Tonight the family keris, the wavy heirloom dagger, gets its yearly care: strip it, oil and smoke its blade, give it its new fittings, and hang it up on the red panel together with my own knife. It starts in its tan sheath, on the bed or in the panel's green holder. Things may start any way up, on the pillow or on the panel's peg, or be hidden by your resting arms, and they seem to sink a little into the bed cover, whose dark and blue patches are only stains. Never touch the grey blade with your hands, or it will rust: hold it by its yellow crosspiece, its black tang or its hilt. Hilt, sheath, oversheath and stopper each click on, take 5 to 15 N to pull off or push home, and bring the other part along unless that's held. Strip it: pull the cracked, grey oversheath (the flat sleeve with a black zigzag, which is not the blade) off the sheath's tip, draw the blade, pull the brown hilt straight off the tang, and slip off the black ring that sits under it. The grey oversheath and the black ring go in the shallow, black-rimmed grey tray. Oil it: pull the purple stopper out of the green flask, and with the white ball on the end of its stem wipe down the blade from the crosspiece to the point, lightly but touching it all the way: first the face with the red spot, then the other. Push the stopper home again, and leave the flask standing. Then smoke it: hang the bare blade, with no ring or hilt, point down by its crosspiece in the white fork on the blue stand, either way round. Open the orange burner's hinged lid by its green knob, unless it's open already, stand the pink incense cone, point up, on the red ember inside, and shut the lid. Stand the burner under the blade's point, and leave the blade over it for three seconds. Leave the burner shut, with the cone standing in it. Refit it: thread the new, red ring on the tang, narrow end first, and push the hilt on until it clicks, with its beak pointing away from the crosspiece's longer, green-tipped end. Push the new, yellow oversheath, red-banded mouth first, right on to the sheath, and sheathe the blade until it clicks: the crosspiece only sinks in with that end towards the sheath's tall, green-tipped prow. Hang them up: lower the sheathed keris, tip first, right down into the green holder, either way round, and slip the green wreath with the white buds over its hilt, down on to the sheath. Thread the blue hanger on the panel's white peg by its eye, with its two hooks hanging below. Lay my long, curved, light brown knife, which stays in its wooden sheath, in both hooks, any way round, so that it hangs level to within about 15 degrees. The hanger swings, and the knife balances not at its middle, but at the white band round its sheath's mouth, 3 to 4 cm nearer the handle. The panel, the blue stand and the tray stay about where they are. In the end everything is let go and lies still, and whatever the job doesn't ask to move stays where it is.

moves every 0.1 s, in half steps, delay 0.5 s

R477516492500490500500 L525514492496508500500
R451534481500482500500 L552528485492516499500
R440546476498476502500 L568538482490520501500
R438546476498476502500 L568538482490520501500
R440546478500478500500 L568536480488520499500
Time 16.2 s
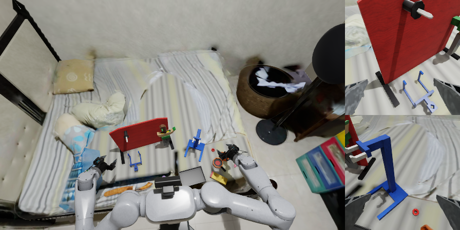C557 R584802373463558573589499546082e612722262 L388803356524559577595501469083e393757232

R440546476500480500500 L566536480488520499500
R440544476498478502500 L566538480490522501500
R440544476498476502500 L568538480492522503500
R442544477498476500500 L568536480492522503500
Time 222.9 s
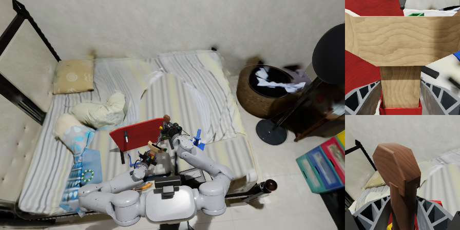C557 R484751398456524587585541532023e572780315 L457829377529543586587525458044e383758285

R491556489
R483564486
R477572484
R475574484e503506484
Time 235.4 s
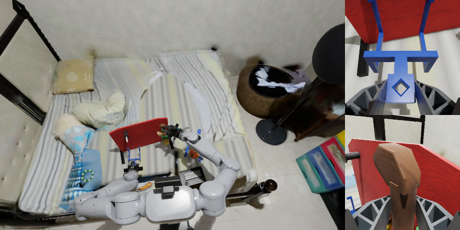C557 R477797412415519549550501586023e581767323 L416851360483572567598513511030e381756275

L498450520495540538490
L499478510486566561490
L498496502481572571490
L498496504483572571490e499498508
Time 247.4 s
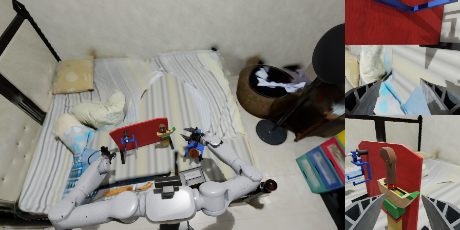C557 R513793401415520549550501587045e603753306 L374811374481567571543571444048e374727261

L463536462501490492500
L463534464501488492500
L461540460503486488500
L448550449503484486500
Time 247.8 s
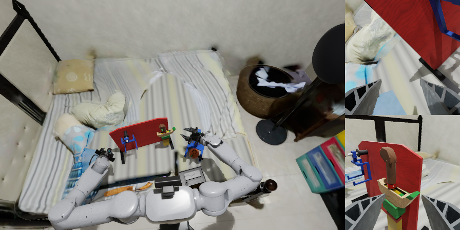C557 R513793401415520549550501587045e603753306 L370813372481566573581552474048e374727261

L465534463501490492500
L465534461501490492500
L464538458503488488500
L453554445501486488500
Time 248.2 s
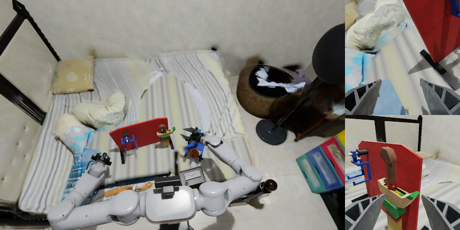C557 R513793401415520549550501587045e603753306 L362821365481565573588544484048e375726260

L473536465501492492500
L475536464501492492494
L472540459503490488494
L461554444501488488500
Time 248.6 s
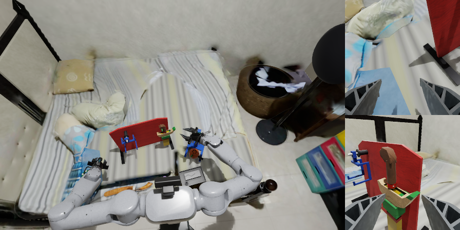C557 R513793401415520549550501587045e603753306 L356827359480565574592539491048e375726260

L475536462501494492500
L477536462499494492494
L472542457503490488494
L467550449501490490500
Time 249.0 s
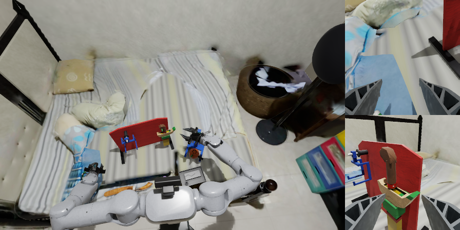C557 R513793401415520549550501587045e603753306 L350834352480564574595531499043e374727261

L478538460499494494500
L483530468501496494494
L485526470501494494494
L483528468498496496500
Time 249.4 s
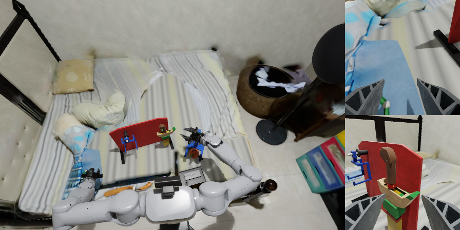C557 R513793401415520549550501587045e603753306 L343842344480563575597523507038e374730265

L488522477500496496500
L490520479
L494516481498498496500
L493514483
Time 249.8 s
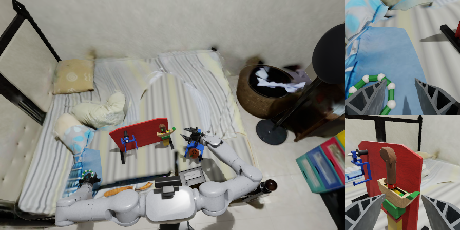C557 R513793401415520549550501587045e603753306 L339847339479563575598518512032e374733268

L493510485
L497510488500498498500
L495510488
L495512486
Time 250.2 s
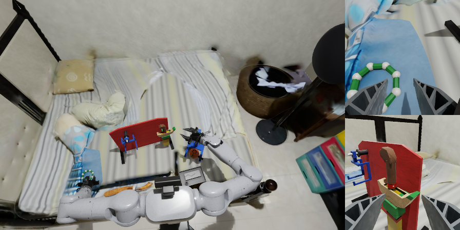C557 R513793401415520549550501587045e603753306 L337850336479563575598515514032e374736270

L497508488
L501506492
L500504496
L500502496
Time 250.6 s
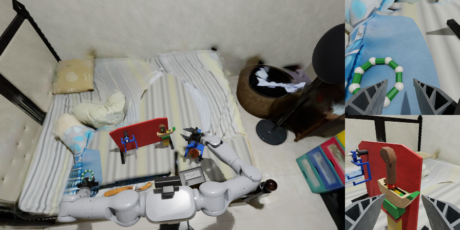C557 R513793401415520549550501587045e603753306 L336851335479563575598514516032e375737271

L501502494e501502490
L501502494
L495500491
L495500491
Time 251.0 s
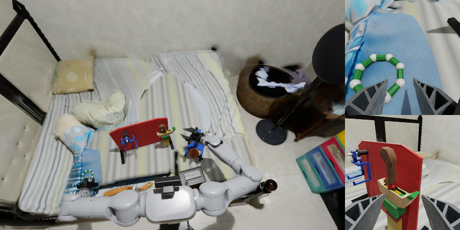C557 R513793401415520549550501587045e603753306 L335852334479563575598514515032e375738271

L495498493
L496498496
L498500496
hold
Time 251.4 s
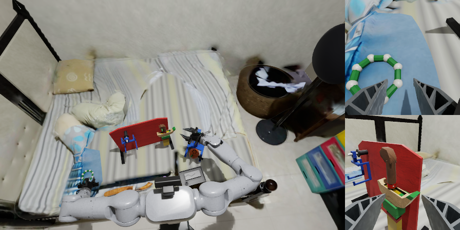C557 R513793401415520549550501587045e603753306 L336852334480563575598514515032e375738271

hold
L491516515
L485534533498500498500
L492540541
L495534538
L498524526
L500518518
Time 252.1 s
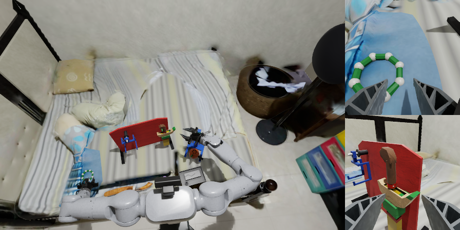C557 R513793401415520549550501587045e603753306 L334854335479564574598514516032e376741273

L501510508500500500468
L502506502500500500468
L502502500500500500481
L502502500500500500488
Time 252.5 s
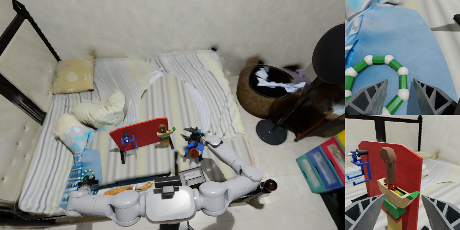C557 R513793401415520549550501587045e603753306 L332859341480564574598513515032e377747277

L502502502500500500488
L502502502500500500488
L504484502
L502466500
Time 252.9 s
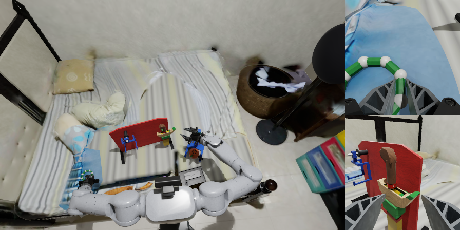C557 R513793401415520549550501587045e603753306 L332860342479564574598513516013e378748278

L513428507504502498490
L527402513504504498490
L550396527510508497490
L565398538515514493490
L577410539515516493490
L575410539514514495490
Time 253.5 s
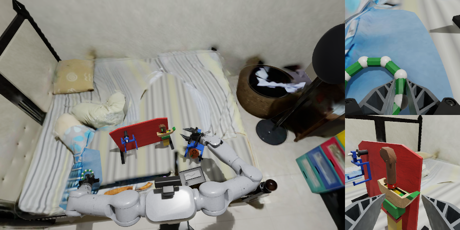C557 R513793401415520549550501587045e603753306 L334854342481564574598513514013e376742274

L579414537513514493490
L577412537513514493490
L581416538512516495490
L583418540514516495490e506466482
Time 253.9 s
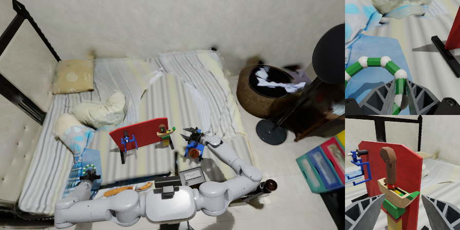C557 R513793401415520549550501587045e603753306 L349834349492559580600509504013e375728262

L585420540513516493490e505468490
L587430534511516495490
L589434534511516495490
L591432536511516495490
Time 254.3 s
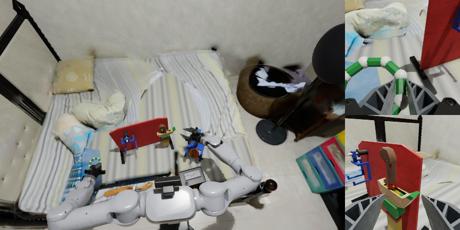C557 R513793401415520549550501587045e603753306 L366818356503553585600505493013e376722255

L579440535511514495490
L566450530510510497490
L560460528508510497490
L543472518506508497490
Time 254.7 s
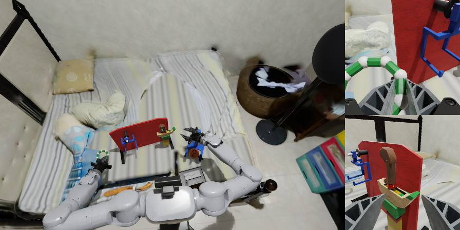C557 R513793401415520549550501587045e603753306 L382806363513547587599502484013e376718253

L546474520504508500490
L556470523502510502490
L570460530504514500490
L546472522504510500490
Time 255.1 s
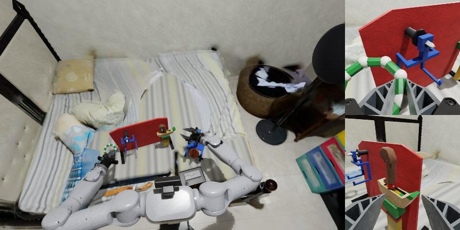C557 R513793401415520549550501587045e603753306 L395796368522541589597501476013e377718252

L548474523500510504490
L556474523497512508490
L571462531499516508490
L548476523500510504490
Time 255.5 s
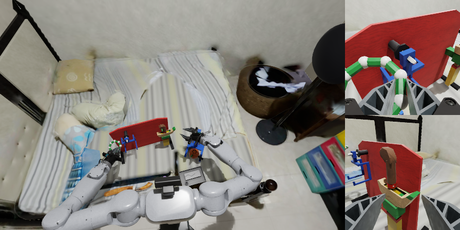C557 R513793401415520549550501587045e603753306 L406790373528540587595502469013e376719254

L550474523499510506490
L558478525497512510490
L575468533499516508490
L552478523500510504490
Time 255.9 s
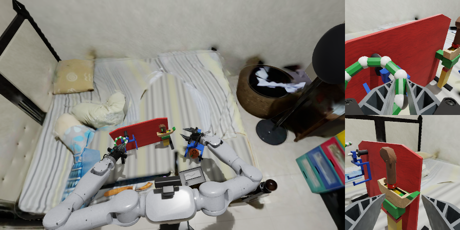C557 R513793401415520549550501587045e603753306 L415787376532544584593505463013e375721256

L552480521500512504490
L560482524497514508490
L573476533497516510490
L550480525499510506490
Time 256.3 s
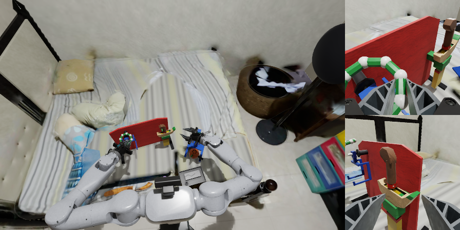C557 R513793401415520549550501587045e603753306 L426783381535548580589509455013e375724261

L552482525502510504490
L558488525497512508490
L575482531497516508490
L552484523499510506490e512538549
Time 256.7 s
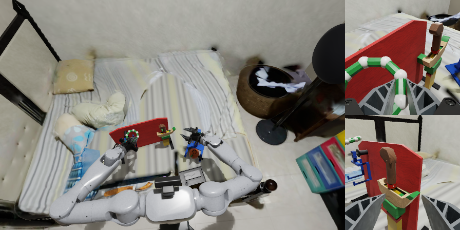C557 R513793401415520549550501587045e603753306 L437781385539553575584512448013e374729269

L552488523499510506490e516542550
L562498524495512506490
L578496527495516506490
L554490521500510504490
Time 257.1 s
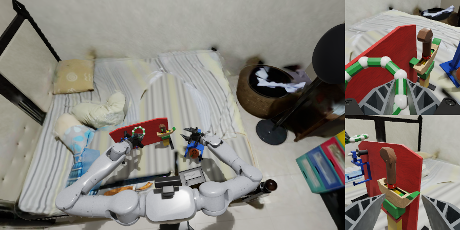C557 R513793401415520549550501587045e603753306 L447779390542556571579515441013e375734280

L552494521497512506490
L560500524495514510490
L572496527497516510490
L555496517497512506490
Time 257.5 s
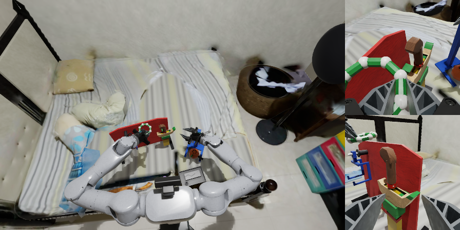C557 R513793401415520549550501587045e603753306 L458778394544560566574518435013e379740292

L545500510500506502490
L541504508e519492532
L542508504e517490530
L531504507
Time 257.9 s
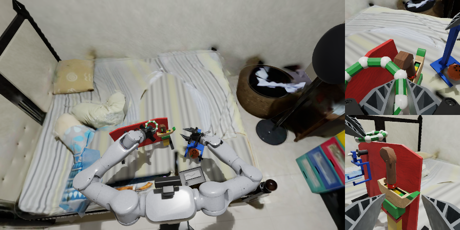C557 R513793401415520549550501587045e603753306 L469778399546565561567520428013e384742303

L526502504
L522502502
L518504502
L516504501e505482512
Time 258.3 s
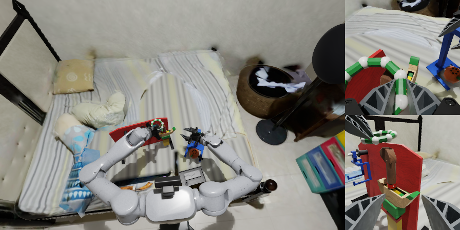C557 R513793401415520549550501587045e603753306 L477778400547565560565521427013e389743310

L514506501e505476512
L512500503
L512500503
L510502501
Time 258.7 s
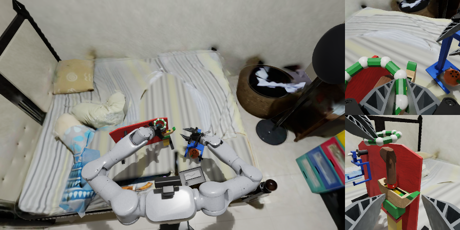C557 R513793401415520549550501587045e603753306 L481778402547565560565521427013e391742313

L506502501
Le502488504
Le502488504
hold
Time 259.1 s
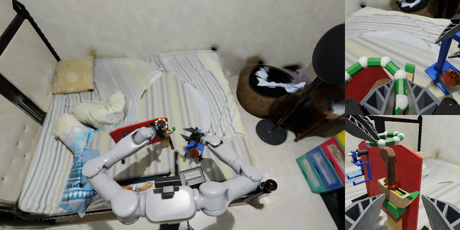C557 R513793401415520549550501587045e603753306 L483779402547565560565521427013e392740315

hold
hold
L500524502
L500548502498500502490
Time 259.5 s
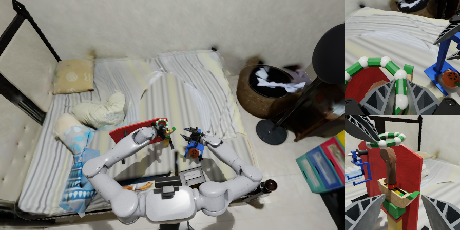C557 R513793401415520549550501587045e603753306 L484780402547565559564521426013e392739315

L502572496
L508574497
L512576497
L514570497
L514548497
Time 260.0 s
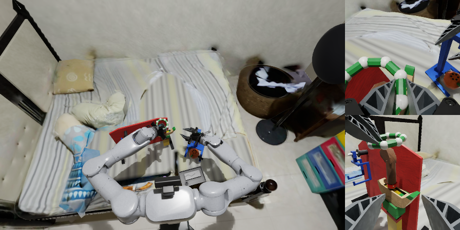C557 R513793401415520549550501587045e603753306 L483783403546565560565521427013e393740316

L510538497
L510534499
L508536497
L508526497
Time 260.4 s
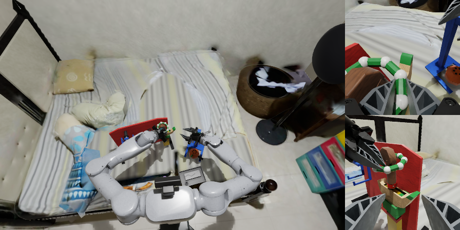C557 R513793401415520549550501587045e603753306 L485797403546566560565521427013e394744316

L506520497
L504518496
L502518496
L504516498
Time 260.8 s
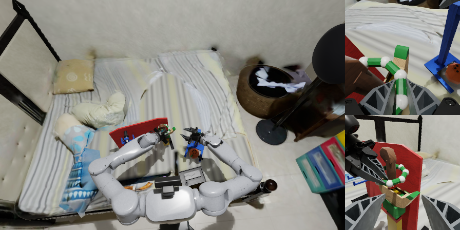C557 R513793401415520549550501587045e603753306 L486804403546566559565521426013e396747317

L504516496
L504516496
L504516496
L506512497
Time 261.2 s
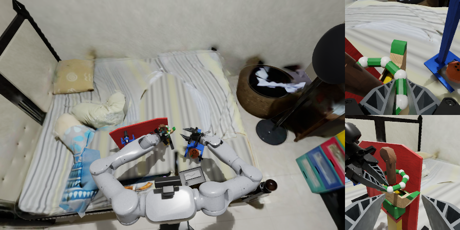C557 R513793401415520549550501587045e603753306 L486806403546566559565521427013e397748317

L507506495e502512496
L504504496e500512496
L504504496
L504504496
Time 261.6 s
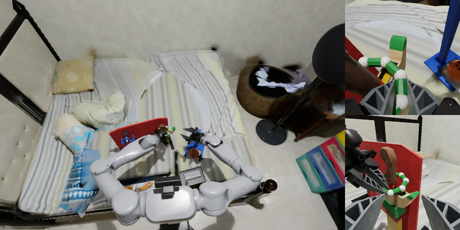C557 R513793401415520549550501587045e603753306 L486809403546566559565521427013e397749317

L504504496
L502504496
L502504496
L502502496
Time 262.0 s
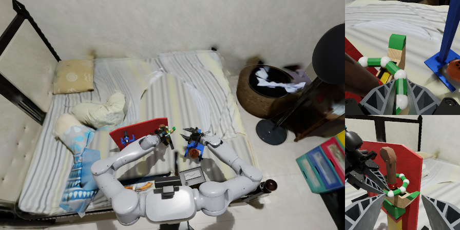C557 R513793401415520549550501587045e603753306 L487809403546566560565521427013e397750317

L502502496
L500502496
L500502496
L500502496
L500502498
hold
L500502498500500500514
L500502498500500500511
L500502498500500500509
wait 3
L493484493
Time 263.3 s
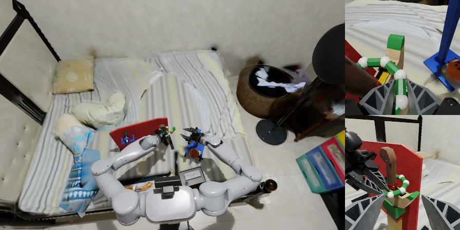C557 R513793401415520549550501587045e603753306 L487809403547566559564521426023e397751317

L487470487
L479460468
L474458451
L480472460
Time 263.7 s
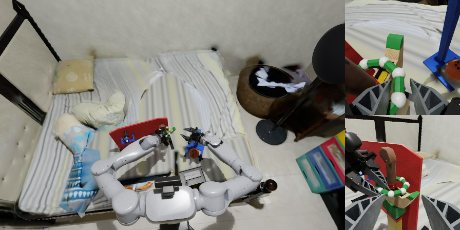C557 R513793401415520549550501587045e603753306 L487809403547566559564521426023e397750316

L480480456
L475480443
L474478435
L474476435e467494443
